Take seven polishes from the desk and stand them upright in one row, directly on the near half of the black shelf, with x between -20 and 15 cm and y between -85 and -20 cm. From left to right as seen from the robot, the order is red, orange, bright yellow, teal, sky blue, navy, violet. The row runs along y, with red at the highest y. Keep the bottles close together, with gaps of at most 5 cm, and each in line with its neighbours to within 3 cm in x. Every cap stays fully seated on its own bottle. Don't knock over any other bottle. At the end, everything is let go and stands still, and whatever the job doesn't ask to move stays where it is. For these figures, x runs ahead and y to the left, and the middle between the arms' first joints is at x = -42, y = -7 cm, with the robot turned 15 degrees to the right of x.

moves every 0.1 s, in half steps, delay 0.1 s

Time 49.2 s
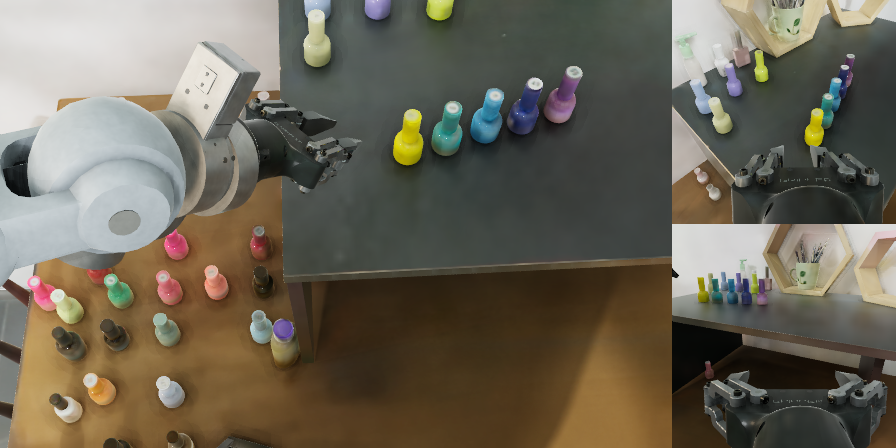C562 R608674308461529588591498541102e583684179 L499654355554564556572501430032e376591277

L376550463507508491500
L382556465505508489500
L381564469501508492500
L383564473501510494500
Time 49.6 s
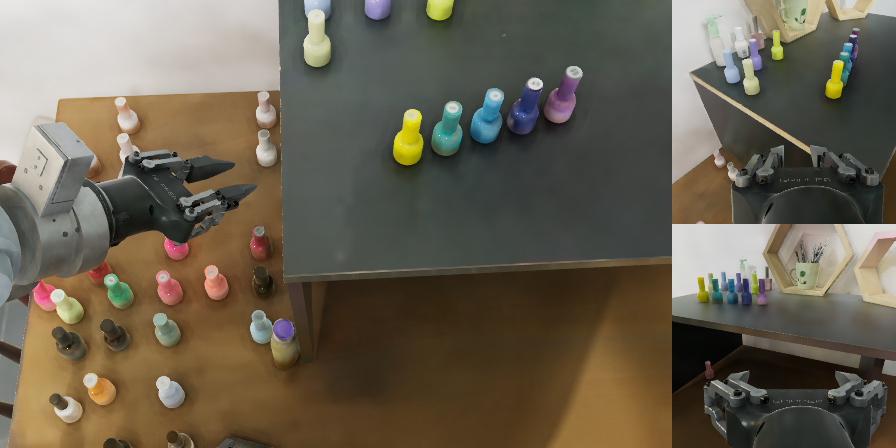C562 R608674308461529588591498541102e583684179 L473663349560557556567502426032e357607251

L384570479500508498500
L382574483496506500500
L386576479492508505500
L383580477489508509500
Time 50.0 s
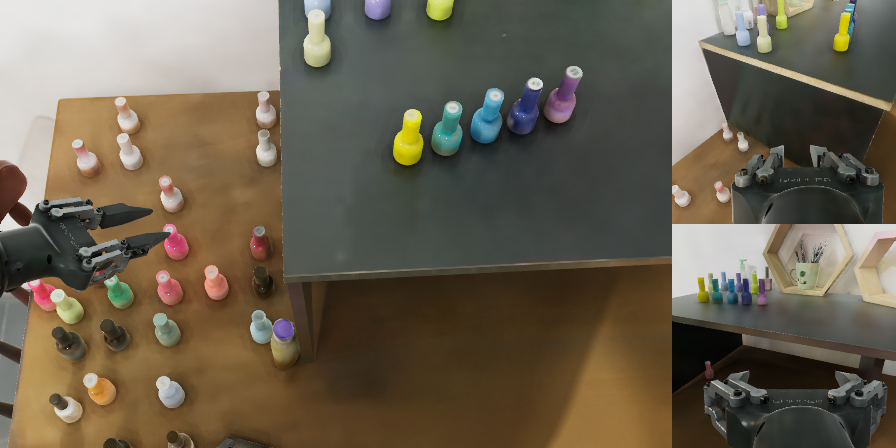C562 R608674308461529588591498541102e583684179 L450677343564558551561502421032e352619230

L391582468487506513500
L394584462487506515500
L408586444487506515500
L415588434487506515500e504500457
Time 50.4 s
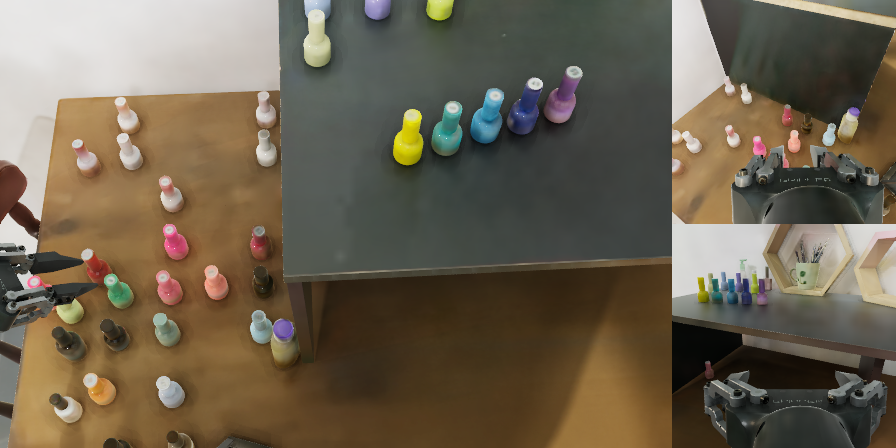C562 R608674308461529588591498541102e583684179 L428694336560568542556502417032e352624221

L438584417489506511500e506494451
L448580414491504511500
L471572422494504505500
L492562436
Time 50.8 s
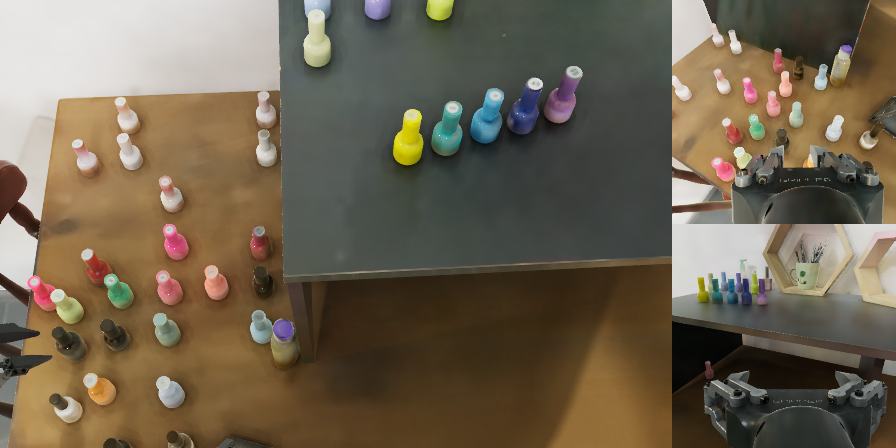C562 R608674308461529588591498541102e583684179 L415711321554576536554501416032e353624211

L500550460
L504538480
L505520493
L504508496
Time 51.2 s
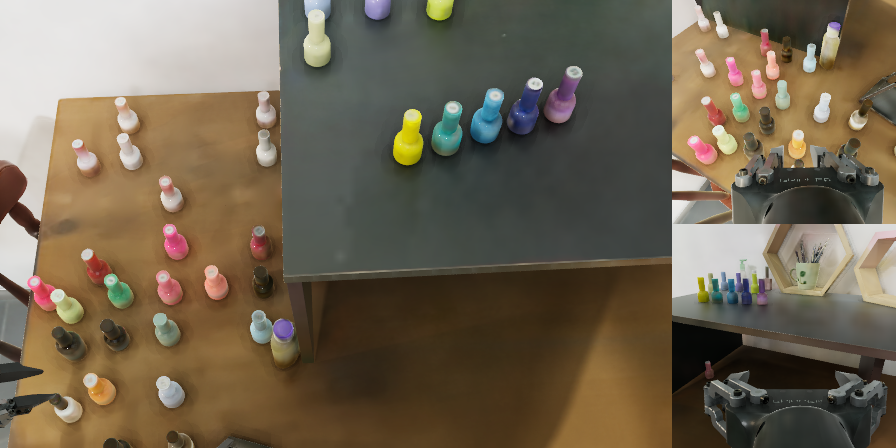C562 R608674308461529588591498541102e583684179 L414720314555576535553501415032e354624208

hold
hold
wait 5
L506510503
L515520507
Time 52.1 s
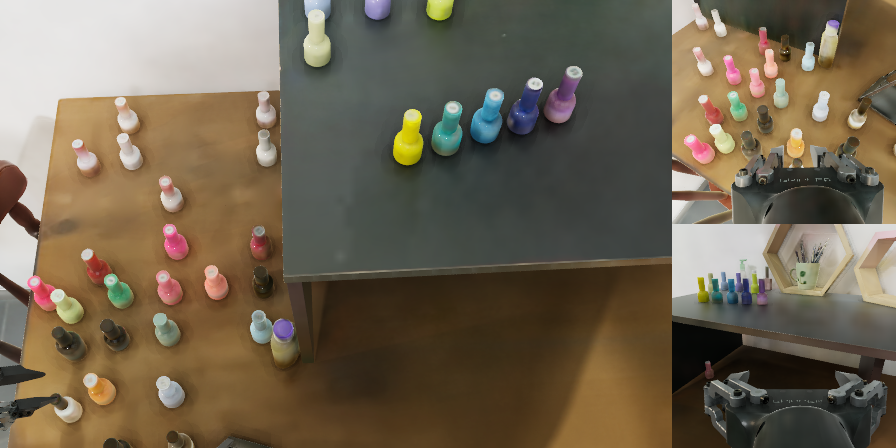C562 R608674308461529588591498541102e583684179 L415721314555576534553500415032e354624209

L523532510
L527540512
L527542514
L527542514
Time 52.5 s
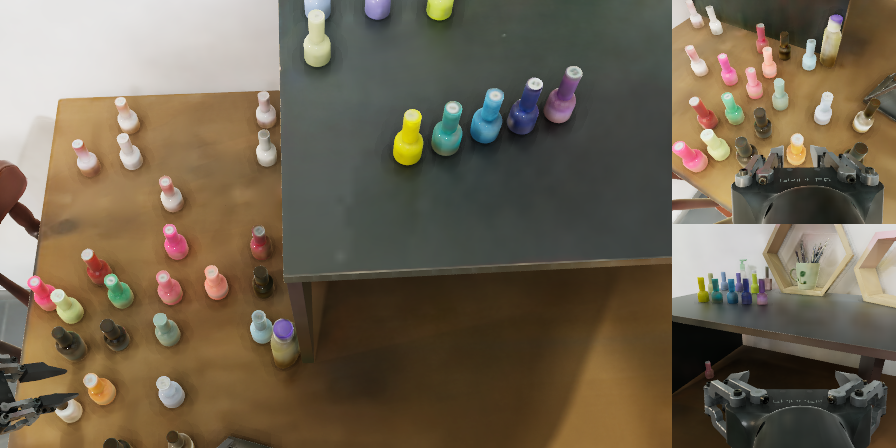C562 R608674308461529588591498541102e583684179 L420727317555576535552501415032e353623217

L521536510
L517530506
L511522507
L508514503
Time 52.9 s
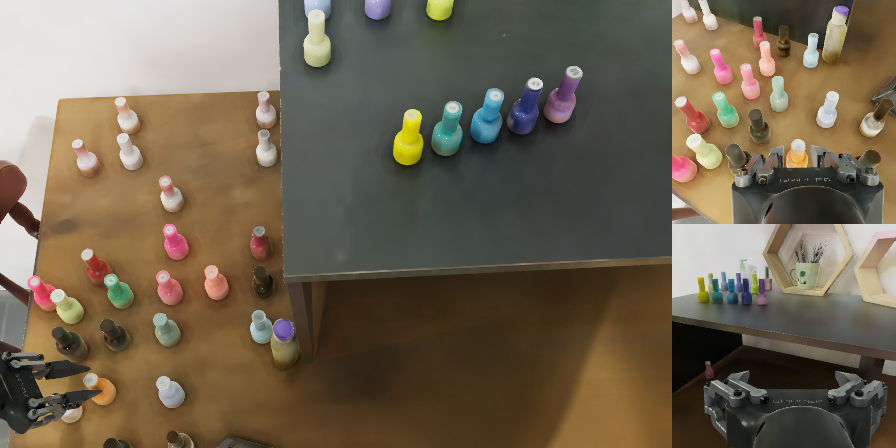C562 R608674308461529588591498541102e583684179 L424734319555576534552501415032e352621226

L502508500498498500468
L500504500498498500468
L500502500500498500478
L500502500500500500486
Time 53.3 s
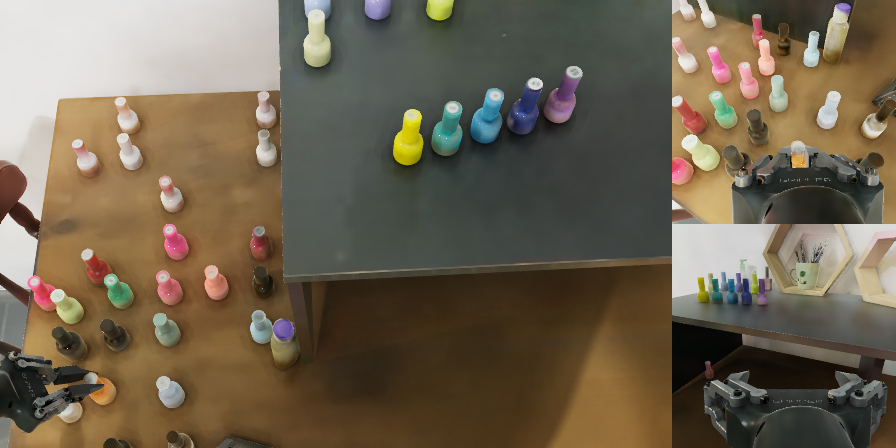C562 R608674308461529588591498541102e583684179 L425735320555576534553500415016e352621228

L500502498498500500486
L500502496498500500486
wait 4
L500488500
L498474500
L495450514
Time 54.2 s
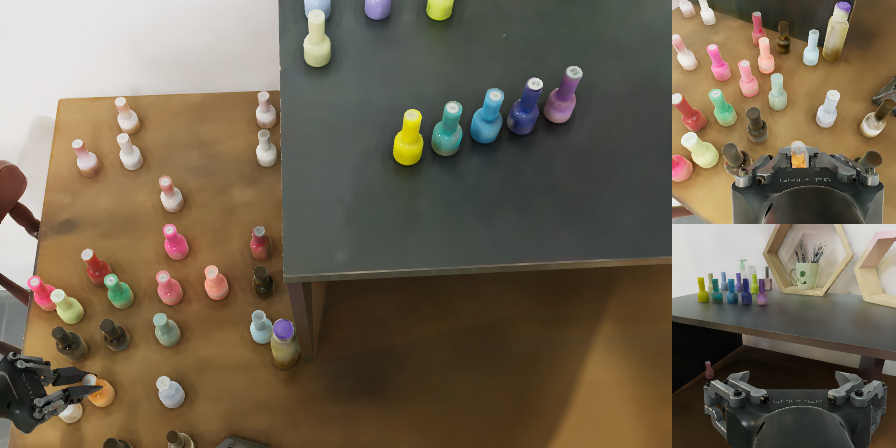C562 R608674308461529588591498541102e583684179 L424734319554577533553499415016e352621227

L495430529
L487410551
L482402568
L476396589
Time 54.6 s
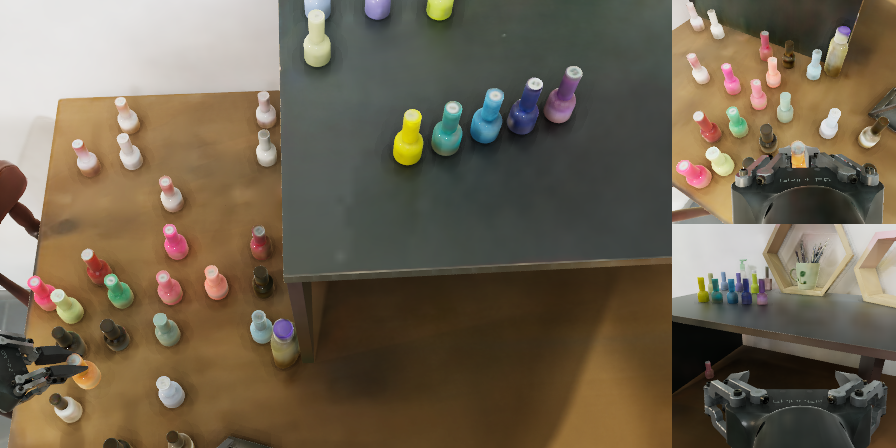C562 R608674308461529588591498541102e583684179 L422721324555577532552498415016e352622224

L475396597
L481396600
L489396601
L509394592
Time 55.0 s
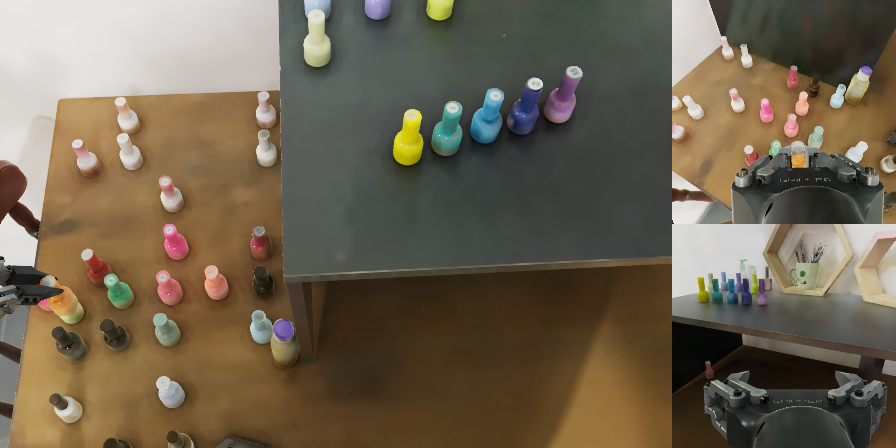C562 R608674308461529588591498541102e583684179 L419702341555577532552498415016e352620233

L522390586e510488563
L549390568e511492557
L565392554
L583396532
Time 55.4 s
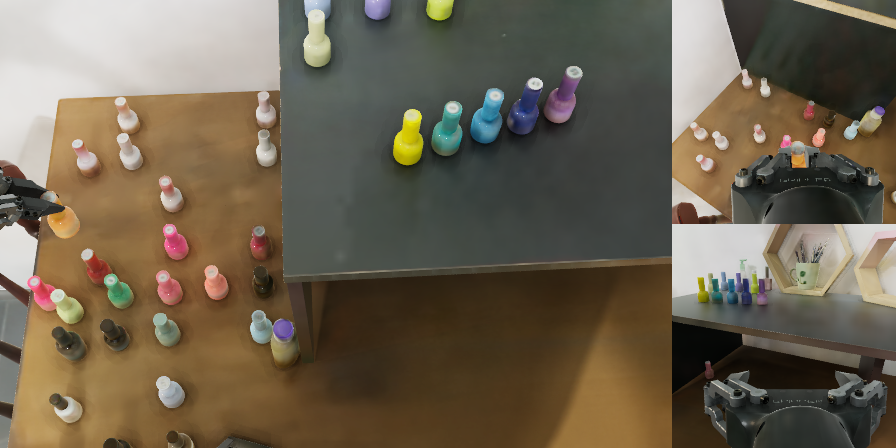C562 R608674308461529588591498541102e583684179 L425681355554577533553499415016e355615246

L593398524
L602406513
L599414505
L600424499
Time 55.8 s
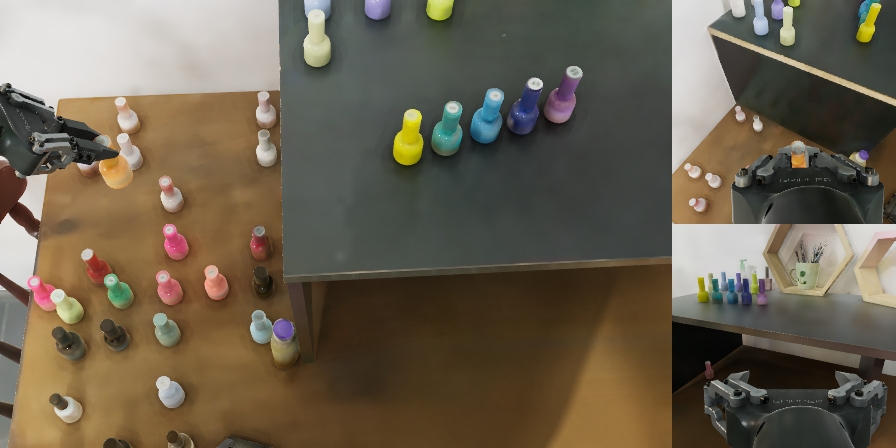C562 R608674308461529588591498541102e583684179 L445662359555576533553498415016e360601255

L606428496
L612436494
L616442491e569406528
L620456491e571420534
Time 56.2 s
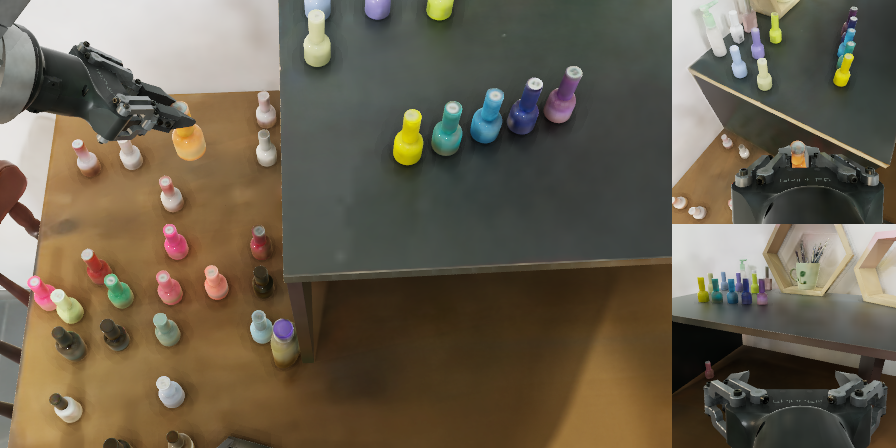C562 R608674308461529588591498541102e583684179 L467648358555577533553498415016e371580262

L622464495
L626488498
L631506502
L607532506
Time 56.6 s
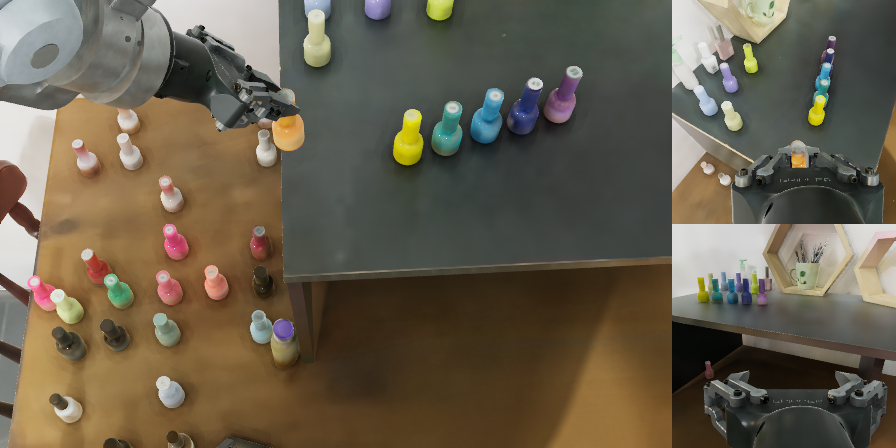C562 R608674308461529588591498541102e583684179 L492644357554577533553499415016e386568271

L585544510e574476543
L553550511e561478528
L533548509
L515538507
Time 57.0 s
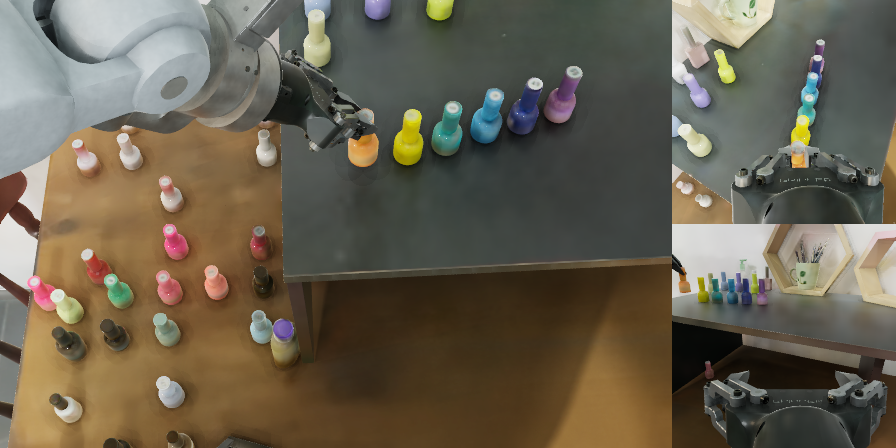C562 R608674308461529588591498541102e583684179 L508653358555577533552500415016e399564279

L510530501
L504516502e526480496
L504510500e529472491
hold
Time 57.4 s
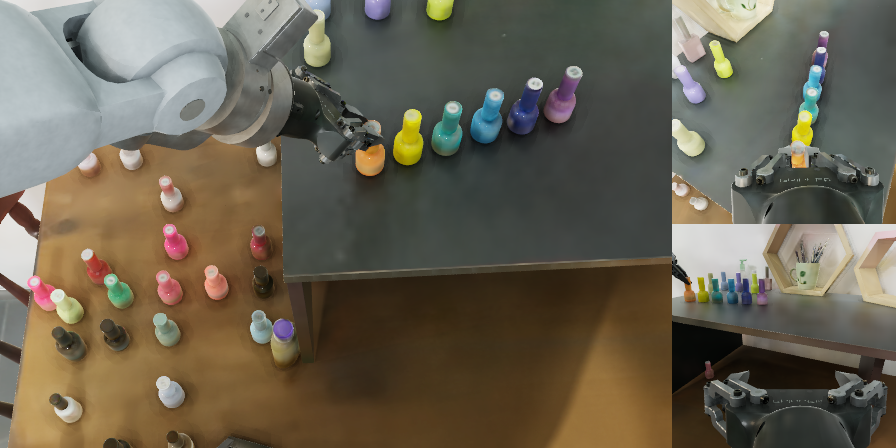C562 R608674308461529588591498541102e583684179 L509659359555576534553499415016e402564282

hold
hold
hold
L500502498500500502518
L500502498500500500518
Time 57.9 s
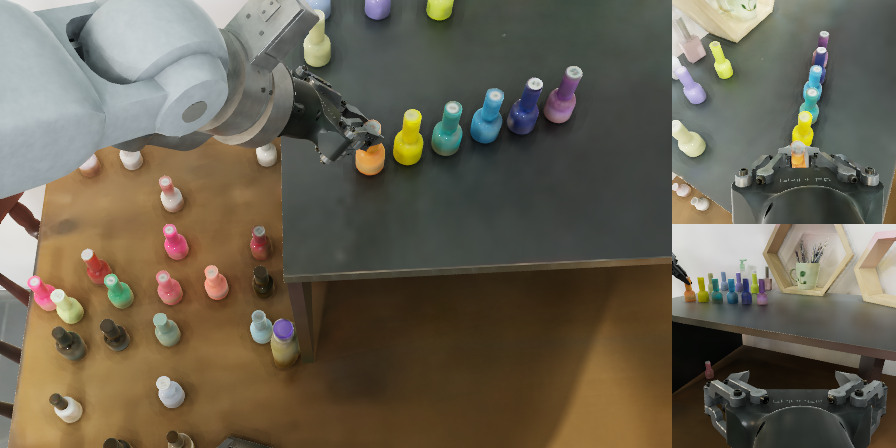C562 R608674308461529588591498541102e583684179 L509659359555576534553500415017e404562281

L500500500500500500515
L500494504502500500505e519480490
L494486501e516474480
L486480495
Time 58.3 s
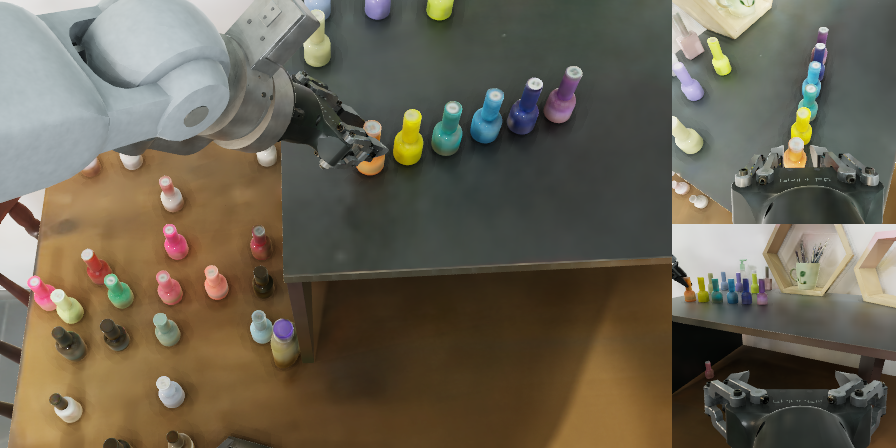C562 R608674308461529588591498541102e583684179 L509659358554577534553500415032e405561280

L467474487
L450472481
L424480481502498498500
L405492477e434500438
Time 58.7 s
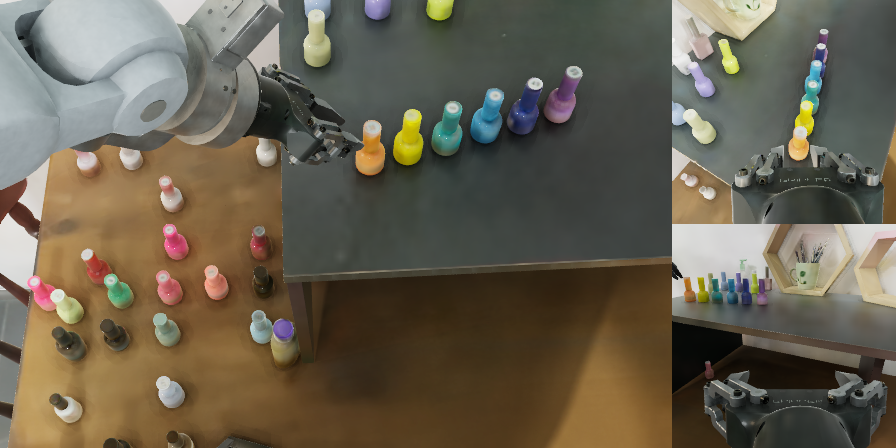C562 R608674308461529588591498541102e583684179 L501654356554577535553501415032e399559273

L387512476500496496500e424514435
L384522479502496496500
L382540483502494496500
L388546484502494496500
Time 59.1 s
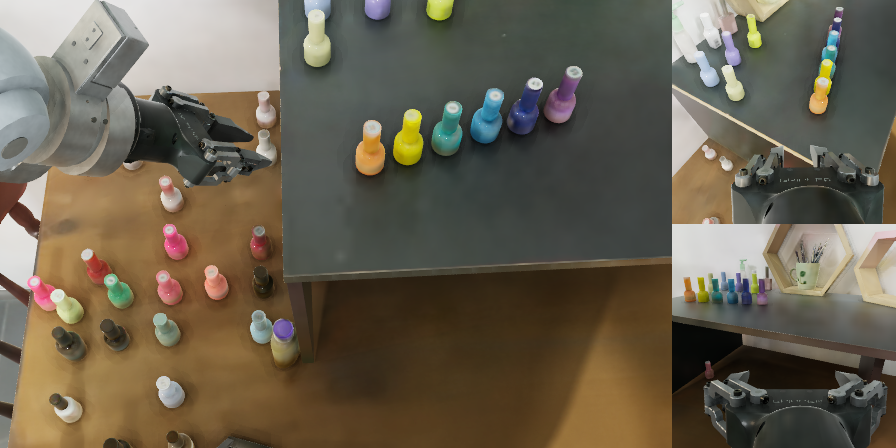C562 R608674308461529588591498541102e583684179 L478657353555575537555501417032e384563261

L388554486502494496500
L391558490501494494500
L395562494501492494500e431578450
L395566498501492494500e435586452
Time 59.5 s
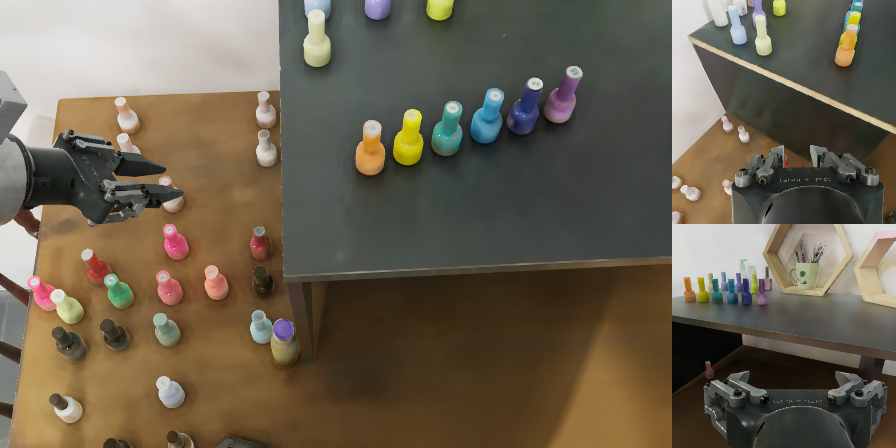C562 R608674308461529588591498541102e583684179 L455669351555573541559501419032e369575250

L400568499503492494500
L398572503503492494500
L402578503503492494500
L400580505504492496500e469576471
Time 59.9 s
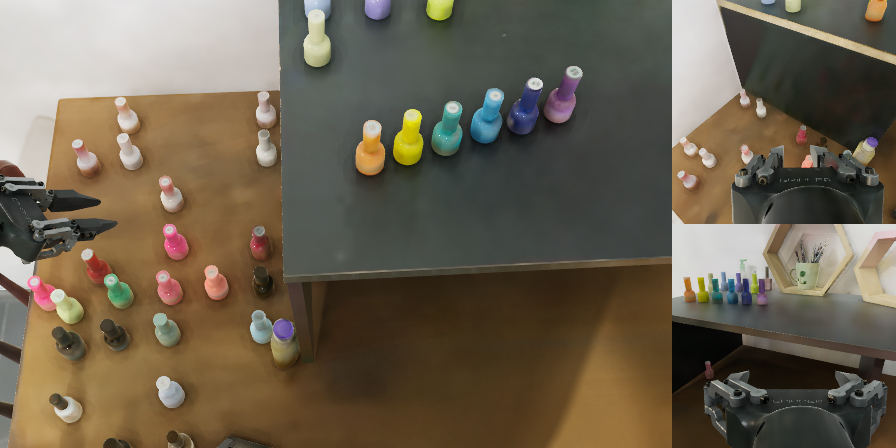C562 R608674308461529588591498541102e583684179 L434684350556570545563501422032e359591242

L406586505502494496500e476574480
L410592508502494496500
L421596509502494498500
L430598508
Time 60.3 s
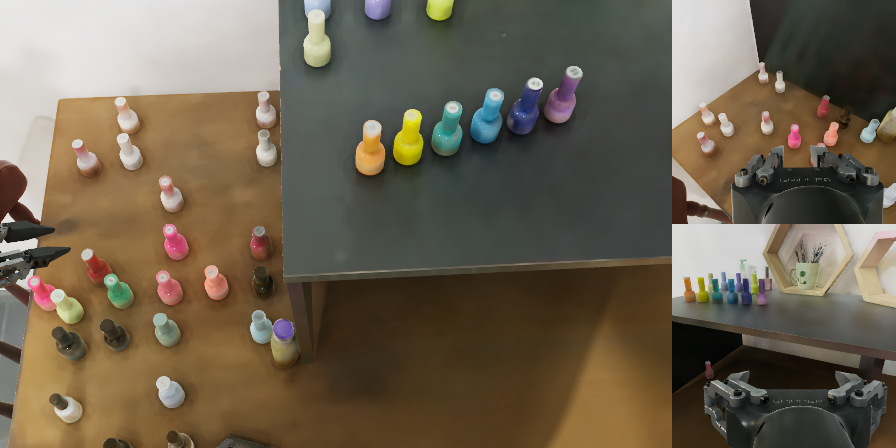C562 R608674308461529588591498541102e583684179 L417702351556567549566500425032e355603240

L450588507
L465576509e506518546
L485552507e505518534
L492536505
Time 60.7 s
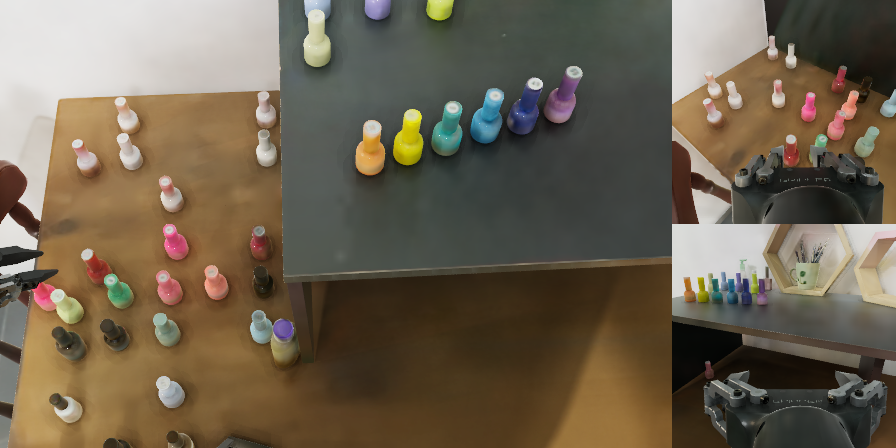C562 R608674308461529588591498541102e583684179 L409719352555567549567500425032e356606248

L499514506
L498502504
L500496504
L502496504
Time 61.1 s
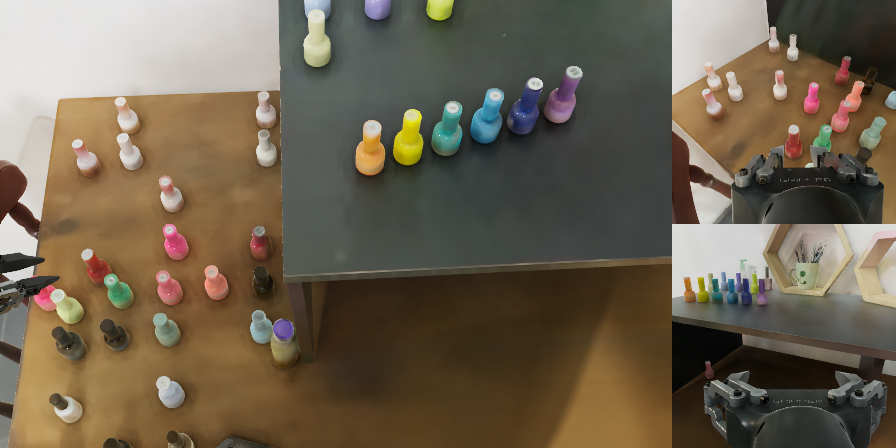C562 R608674308461529588591498541102e583684179 L408722353555568549567500425032e357607251

L502496504
L502496504
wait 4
L509512509
L518522518
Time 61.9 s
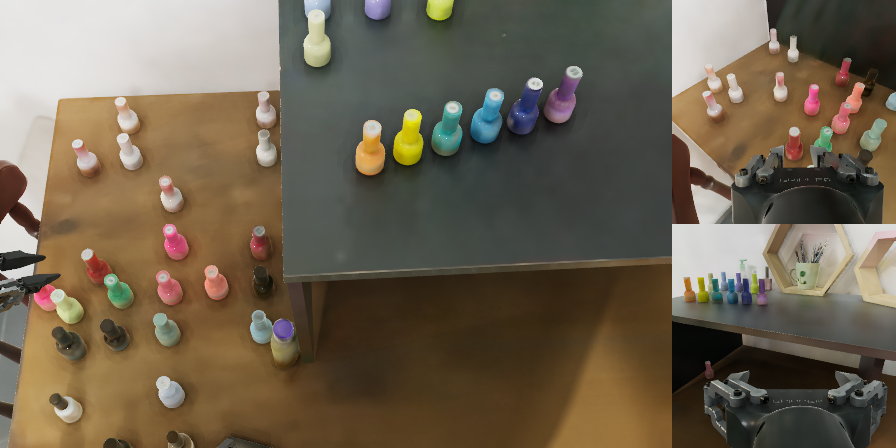C562 R608674308461529588591498541102e583684179 L408722353555567550567500425032e357607253

L531538527
L535546535
L533544529
L522536524e516524539
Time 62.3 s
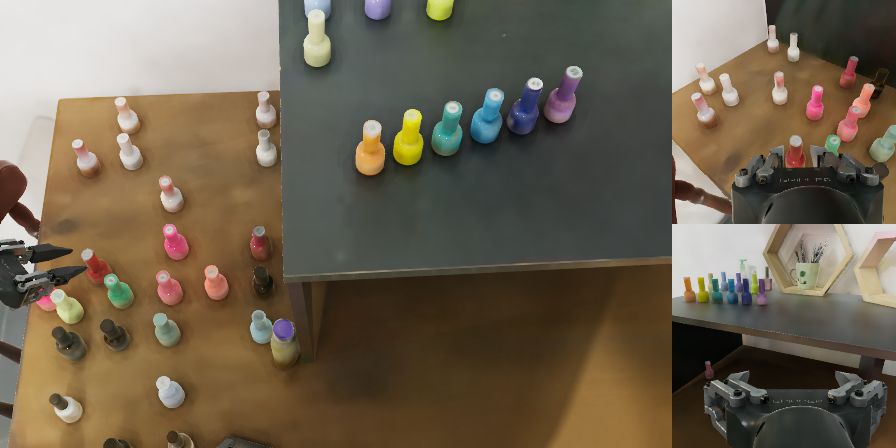C562 R608674308461529588591498541102e583684179 L415729359555567549566500425032e362608264

L513524515e508520521
L511516511
L505506508500498500468
L502502502500498498468
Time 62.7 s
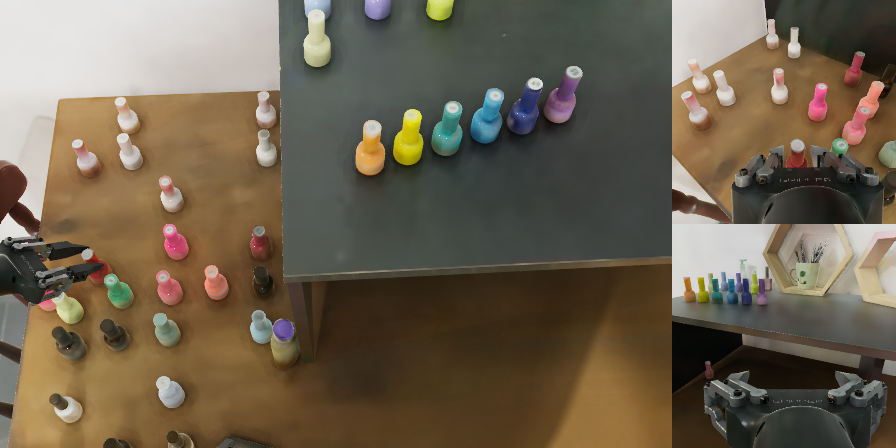C562 R608674308461529588591498541102e583684179 L418734362555567549567500425027e364611269

L500500500500500500479
L498502500500500500486
L498502498500500500486
L500500498500500500486
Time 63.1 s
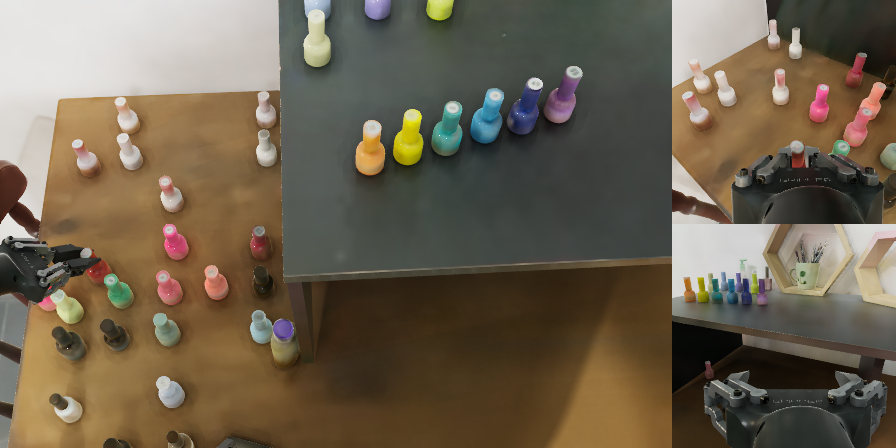C562 R608674308461529588591498541102e583684179 L418734363555567550567500426016e364611269

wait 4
L500488500
L500474500
L504448504
L508430503
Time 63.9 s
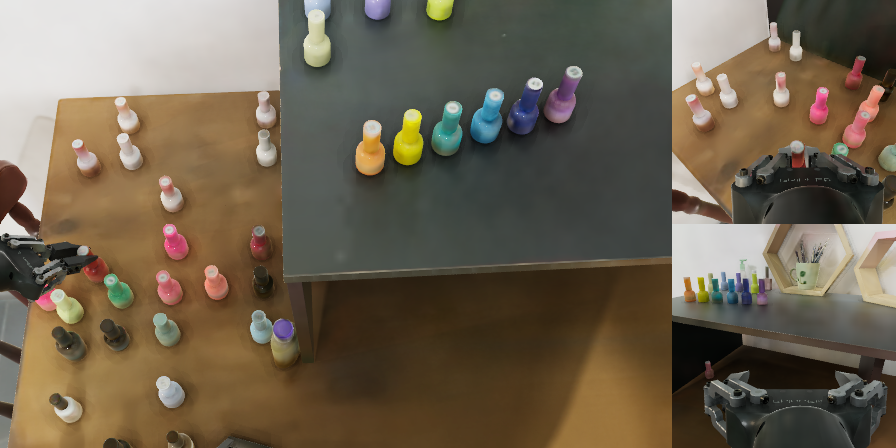C562 R608674308461529588591498541102e583684179 L417730362555567550567500426016e363609266

L521406508
L531390513e476486440
L551380513e479494444
L566374514
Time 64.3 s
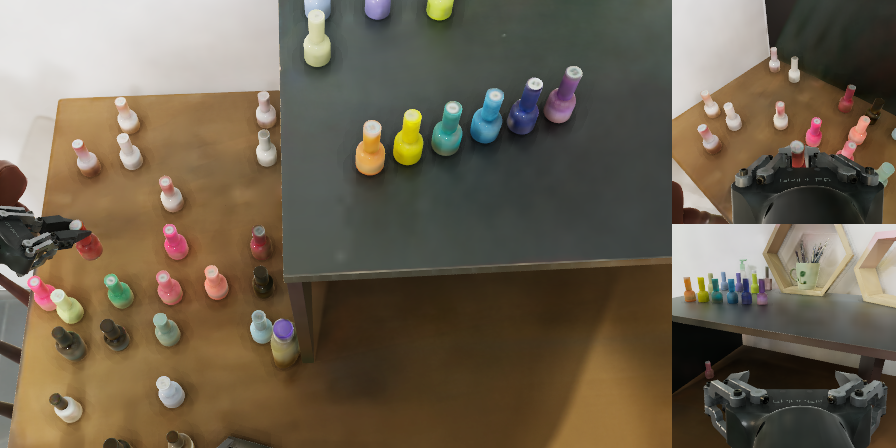C562 R608674308461529588591498541102e583684179 L421712364554568549568500426016e359605257

L579376509
L581380503
L582384496e496494482
L584386492e499496490
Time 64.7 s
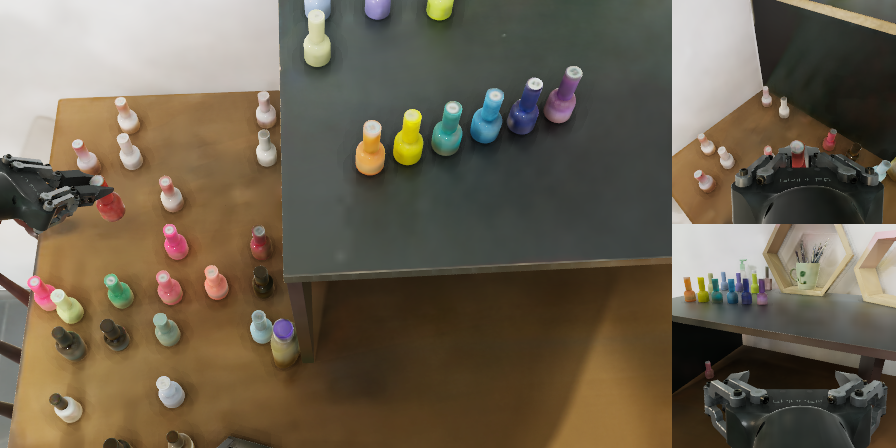C562 R608674308461529588591498541102e583684179 L435689365554568550568500426016e358601252

L587388490
L589392488
L595394487
L595400485
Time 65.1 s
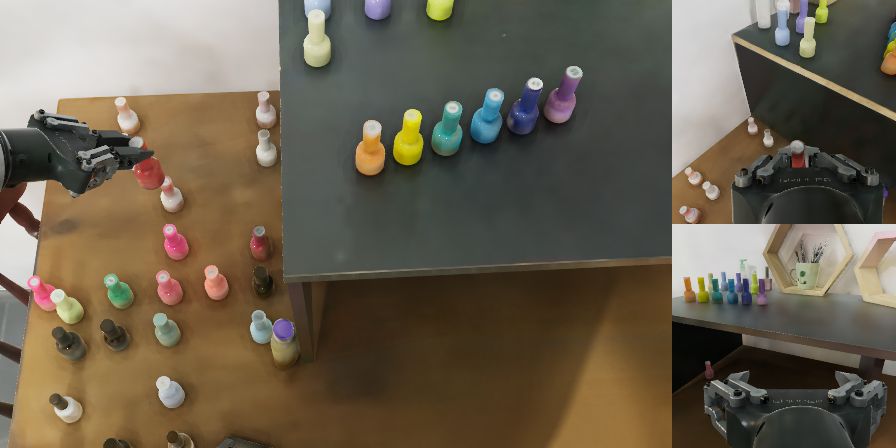C562 R608674308461529588591498541102e583684179 L451667363555567550568499426016e360597252

L603412482
L609418482
L619442481
L627460482e567422552
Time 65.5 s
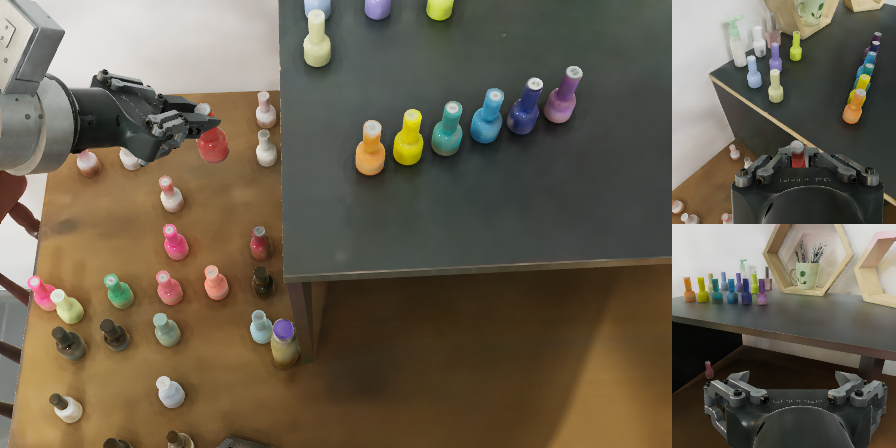C562 R608674308461529588591498541102e583684179 L472650360555567550568500426016e367586259

L615496481e569432552
L597520485
L565540490
L547544492
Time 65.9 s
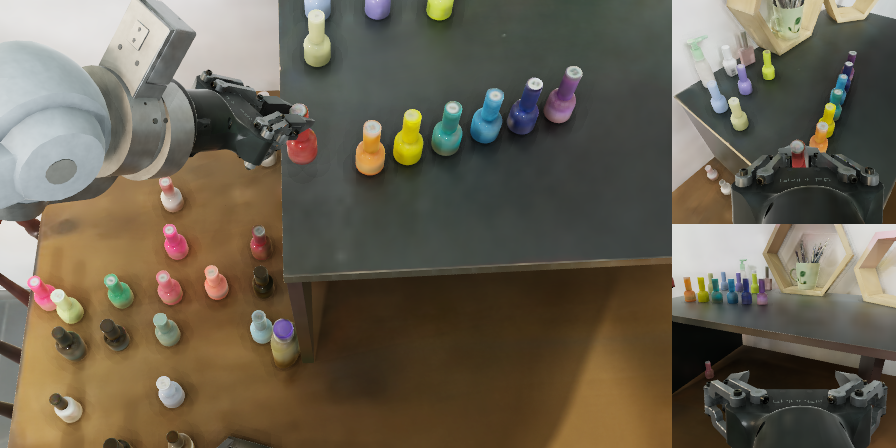C562 R608674308461529588591498541102e583684179 L494650357555567550567500426016e378575269

L524538496
L514532495
L504520500e513490505
L502516500e512486501
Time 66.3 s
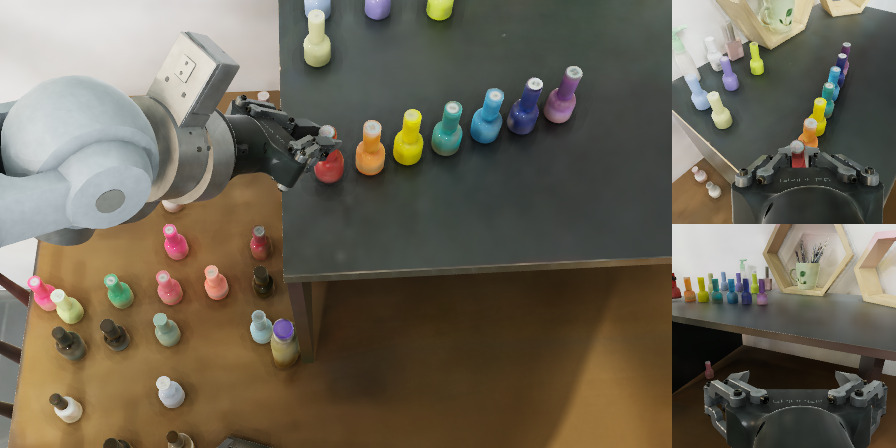C562 R608674308461529588591498541102e583684179 L499657356555567550567500426016e382575274

L502504500
hold
hold
hold
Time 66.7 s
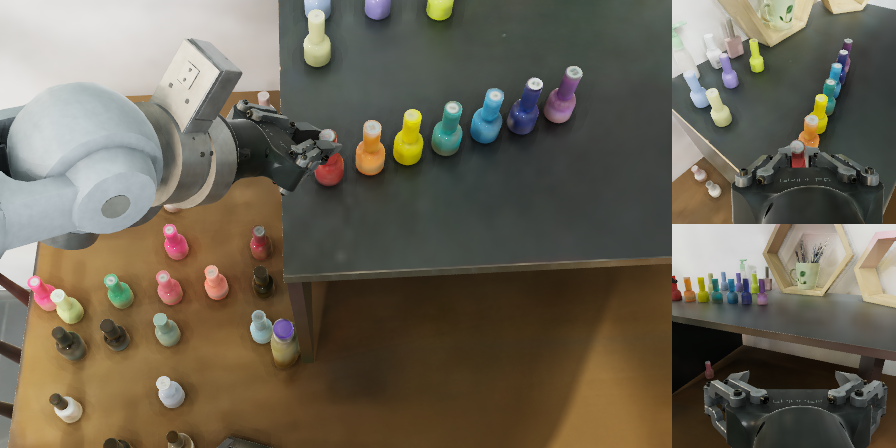C562 R608674308461529588591498541102e583684179 L499658357555567550567500426016e384574275

L500502498500500500518
L500500500500500500518
L500500500500500500515
L500498500500500500505
L496492496
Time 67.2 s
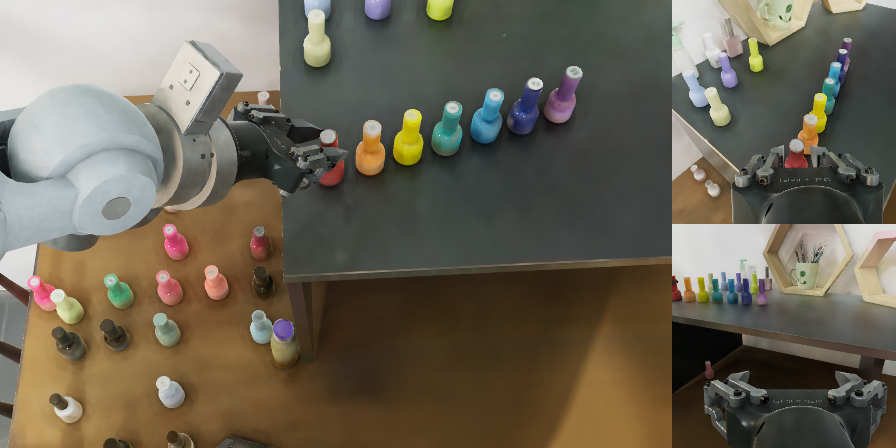C562 R608674308461529588591498541102e583684179 L499658356555567550567500426032e384574274

L491488493e496486482
L483476486e487484469
L474468478
L465452471
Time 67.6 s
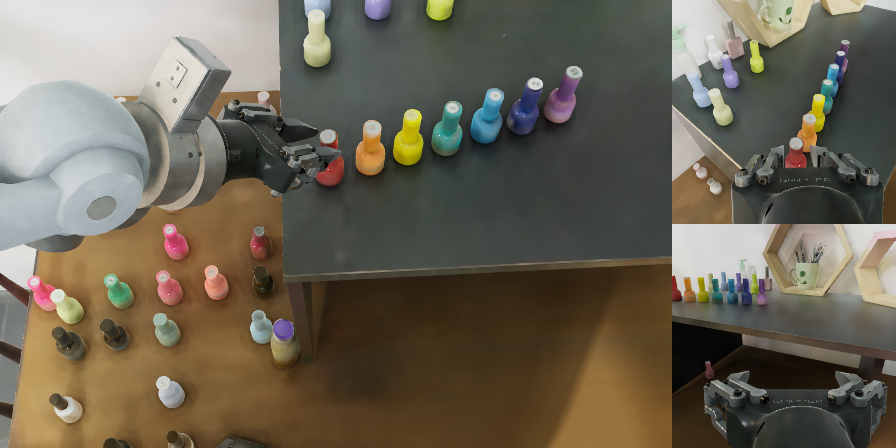C562 R608674308461529588591498541102e583684179 L496654354555567550567501426032e382572270

L462444463
L467444469500500498529
L474452474500500500529
L480466484500500500521e496478456
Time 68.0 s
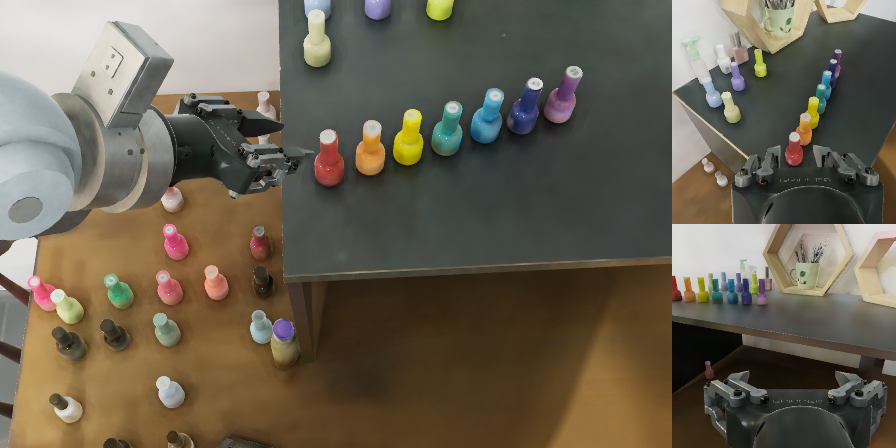C562 R608674308461529588591498541102e583684179 L489644348555567550567500426048e375572260

L489474487502500500506e506470461
L491490495
L498498496
hold
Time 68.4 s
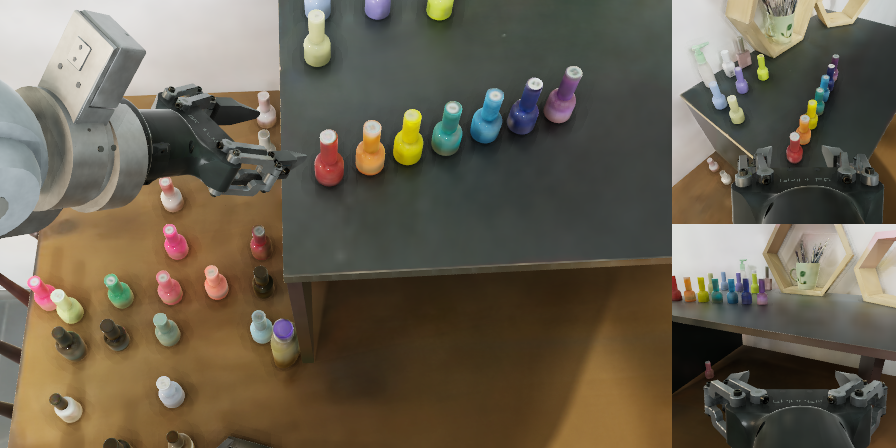C562 R608674308461529588591498541102e583684179 L487639346555567550567501426061e375568254

hold
hold
hold
hold
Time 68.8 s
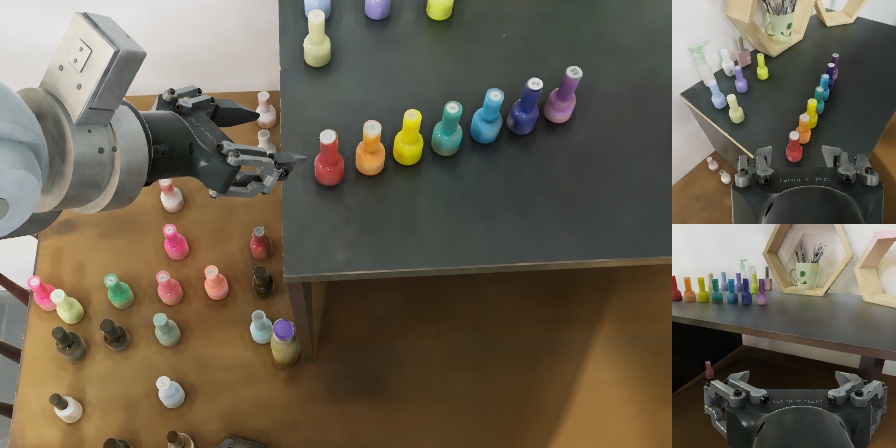C562 R608674308461529588591498541102e583684179 L487640346555567550567501426061e375568254

hold
hold
hold
hold
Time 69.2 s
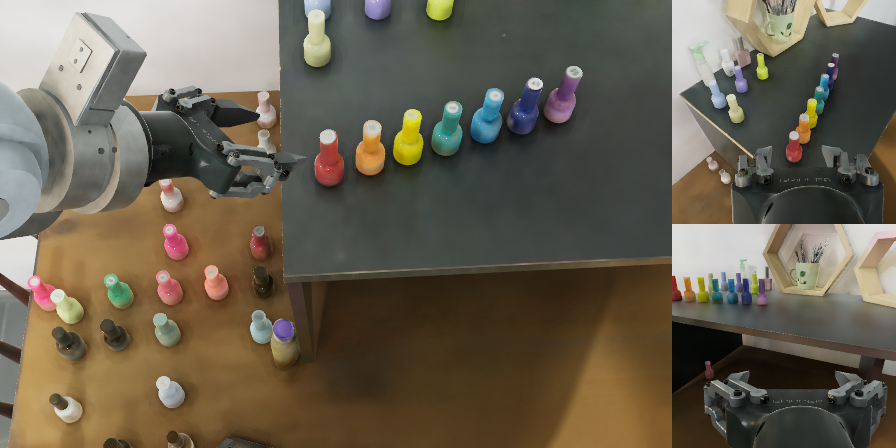C562 R608674308461529588591498541102e583684179 L487640346555567550567501426061e375568254

hold
hold
hold
hold
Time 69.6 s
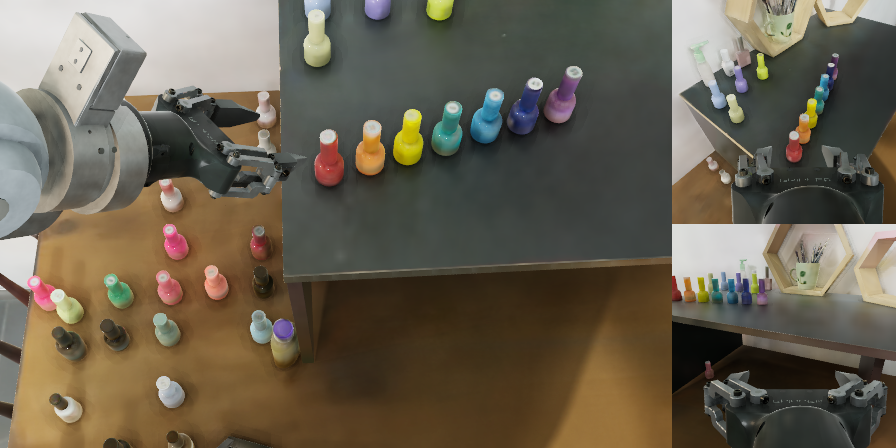C562 R608674308461529588591498541102e583684179 L487640346555567550567501426061e375568254

done
